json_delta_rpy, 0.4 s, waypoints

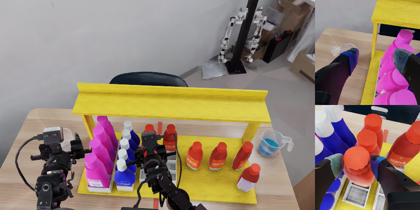R 368 37 195, 83 25 -49, 30 -95 2, 34. L 322 280 312, 93 18 -31, 19 -98 1, 47. Camera -79 -25 940, 65 4 -76, 5 -100 0

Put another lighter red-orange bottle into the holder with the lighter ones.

{"right": {"position": {"x": 0.5, "y": -0.1, "z": -15.1}, "rotation": {"roll": 0.2, "pitch": 0.5, "yaw": 0.0}, "grip": 0.00}, "left": {"position": {"x": 0.0, "y": -0.1, "z": 0.3}, "rotation": {"roll": 0.0, "pitch": 0.0, "yaw": -0.1}, "grip": 0.53}}
